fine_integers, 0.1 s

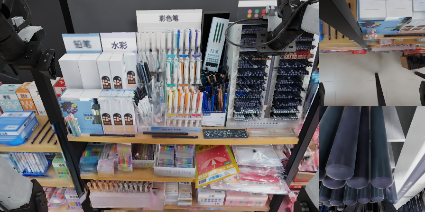R 466 -308 298, 76 -2 -65, -1 -100 1, 18. L 272 357 315, 44 1 -90, -1 -100 -1, 98. Camera -251 -6 570, 83 5 -56, 5 -100 -3
46570,-30816,29765,28394,-121,13094,1807,27226,35671,31453,-30483,185,-7130,9820

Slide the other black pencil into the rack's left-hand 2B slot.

46174,-30460,29988,28428,-40,13109,1818,27328,35201,31378,-30503,424,-7258,5798
